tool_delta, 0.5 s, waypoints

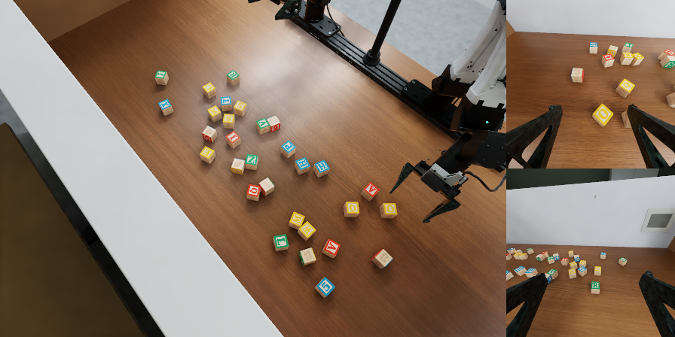R 25 588 798, -71 5 -71, -71 1 71, 100. L 356 709 270, -65 51 -56, -67 -5 74, 90. Camera 794, -1 89 46, 100 1 0

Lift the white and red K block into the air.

L513464546499494507493
